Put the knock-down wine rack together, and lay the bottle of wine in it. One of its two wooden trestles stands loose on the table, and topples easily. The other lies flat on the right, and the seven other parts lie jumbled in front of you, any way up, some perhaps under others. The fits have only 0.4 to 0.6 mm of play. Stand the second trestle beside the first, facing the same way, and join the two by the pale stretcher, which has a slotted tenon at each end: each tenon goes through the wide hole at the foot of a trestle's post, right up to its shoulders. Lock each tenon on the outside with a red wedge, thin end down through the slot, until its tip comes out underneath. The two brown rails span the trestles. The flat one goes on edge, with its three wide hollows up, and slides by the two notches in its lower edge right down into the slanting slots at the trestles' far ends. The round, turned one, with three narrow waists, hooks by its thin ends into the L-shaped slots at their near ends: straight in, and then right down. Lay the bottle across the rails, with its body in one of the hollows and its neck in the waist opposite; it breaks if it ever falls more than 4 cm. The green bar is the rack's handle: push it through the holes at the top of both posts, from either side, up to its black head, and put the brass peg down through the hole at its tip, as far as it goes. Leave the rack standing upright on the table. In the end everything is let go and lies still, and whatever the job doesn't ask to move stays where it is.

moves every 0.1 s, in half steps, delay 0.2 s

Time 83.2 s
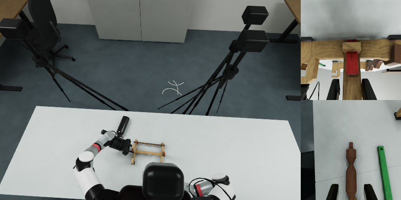C560 R498830253431571518526501597037e595754256 L463825325557582493513500599028e405738286

R496512502
R492522503
R490542505
R486554505
R488546505
R490532503
R494516502502500500463
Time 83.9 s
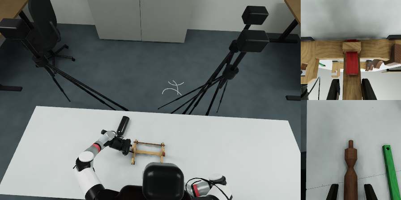C560 R495840254431571518525501597037e592757255 L463825325557582493513500599028e405738286

R500506502502500500463
R500500502500502500477
R500500502500502500478
R500500502500500500477
R500484500
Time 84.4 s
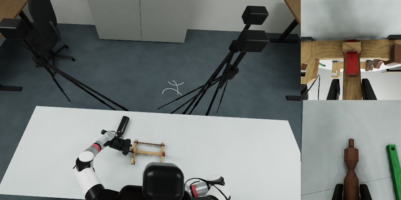C560 R495841254431571518525500597023e591758255 L463825325557582493513500599028e405738286

R500466500
R500456500
R500456500
R500474500e510494497
R498492500e505500492
hold
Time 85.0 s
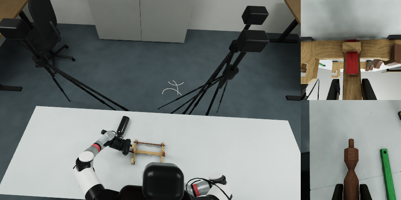C560 R495833254431570518525500597023e593756256 L463825325557582493513500599028e405738286

hold
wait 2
R493496515504500500490
R486492527508500499490
R470484558516498497490
R458480583524496494490
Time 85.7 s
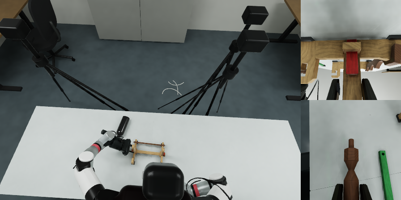C560 R494832257432570520525498597023e590757258 L463825325557582493513500599028e405738286

R444470606532494494490
R440470615534494493490
R446476610530496494490
R457488601524496494490
R477502570514498497490e475500514
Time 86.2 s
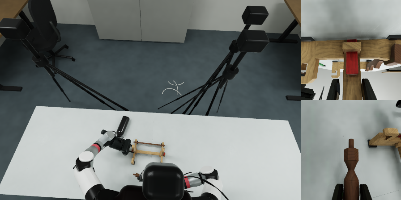C560 R481826282435568534520472594023e580757267 L463825325557582493513500599028e405738286

R493512545e492504501
R501512516
R500504506
hold
hold
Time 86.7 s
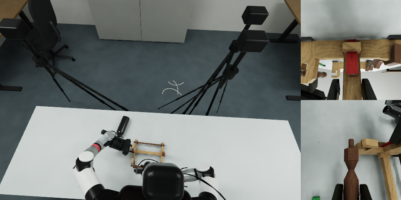C560 R478828292436567538519466592023e575757270 L463825325557582493513500599028e405738286

R501498514
R502498526
R500498524
R497500512
R492498505
R492498505
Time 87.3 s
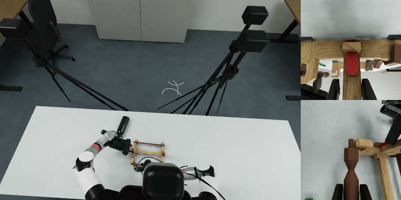C560 R478828295436567538519466592023e575756272 L463825325557582493513500599028e405737286

R494498506500494500490
R499500508500488500490
R501498510502488500490
R503498510502492500490
R503498510
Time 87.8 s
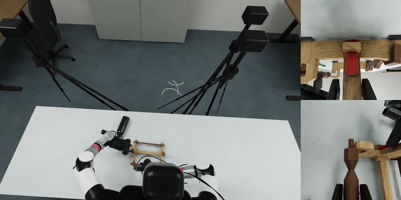C560 R478828296434567534513466593023e574754274 L462825325557582493512500599028e404737286

R505498510
R505500510
R503500514
R503500518
R503498520
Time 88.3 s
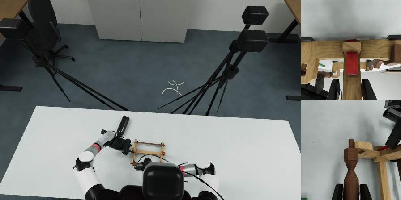C560 R478828298433567532512467594023e575752275 L462825325557582493512500599028e404737286

R503498516
R501498508
R500498504
R500498504
R500498504
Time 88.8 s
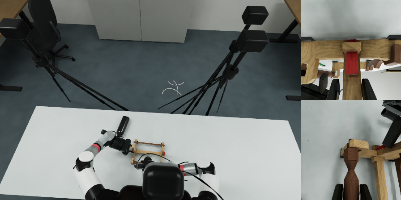C560 R479828300433567533512466593023e575751276 L463825325557582493512500599028e404737286

R500498504
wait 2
R501498510
R501498516
R501498520
R501498520
R501500516
R501502508
R500506504
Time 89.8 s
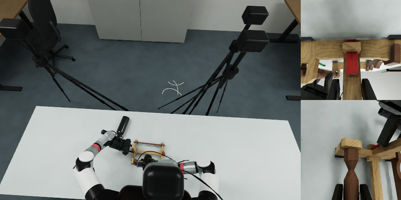C560 R479828303433567532512466593023e575750277 L463825325557582493512500599028e405737286

R500510502
R502512500
R502514500
R502514498
R504512498
